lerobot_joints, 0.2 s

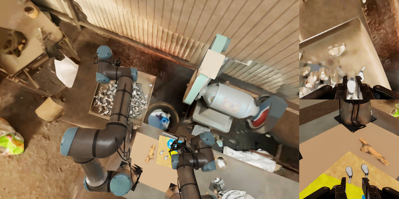R joints -64 -89 -135 -67 122 -301, 256 -44 71, -50 35 -79, 61 79 -3, 34. L joints 109 -57 81 -113 -91 125, 613 520 95, 1 -2 -100, 96 -28 1, 18. Camera 301 143 1234, 20 7 -98, 38 -92 1
{"right_j1.pos": -63.7, "right_j2.pos": -88.9, "right_j3.pos": -134.7, "right_j4.pos": -66.7, "right_j5.pos": 122.3, "right_j6.pos": -301.5, "right_grip.pos": 38, "left_j1.pos": 108.6, "left_j2.pos": -57.2, "left_j3.pos": 80.7, "left_j4.pos": -113.5, "left_j5.pos": -91.0, "left_j6.pos": 124.9, "left_grip.pos": 21}

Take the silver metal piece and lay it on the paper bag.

{"right_j1.pos": -59.9, "right_j2.pos": -79.3, "right_j3.pos": -136.7, "right_j4.pos": -59.7, "right_j5.pos": 118.9, "right_j6.pos": -277.2, "right_grip.pos": 38, "left_j1.pos": 106.3, "left_j2.pos": -66.6, "left_j3.pos": 91.1, "left_j4.pos": -114.8, "left_j5.pos": -94.0, "left_j6.pos": 117.7, "left_grip.pos": 0}
